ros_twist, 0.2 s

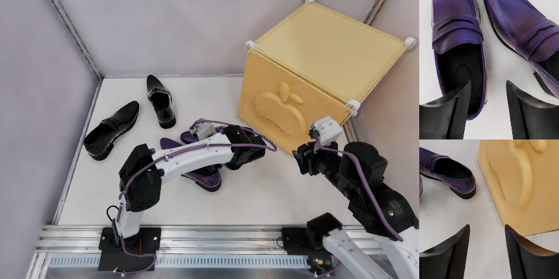R 202 -226 269, 86 35 -37, 43 -89 18, 44. L 249 32 133, 57 45 -69, 69 -72 10, 44. Camera -114 16 859, 51 3 -86, 1 -100 -3

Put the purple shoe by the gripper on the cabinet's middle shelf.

right_twist: {linear: {x: -0.001, y: -0.002, z: 0.004}, angular: {x: 0.00, y: 0.00, z: 0.00}}
right_gripper: {position: 0.044}
left_twist: {linear: {x: 0.005, y: -0.002, z: -0.020}, angular: {x: 0.05, y: 0.02, z: 0.04}}
left_gripper: {position: 0.044}
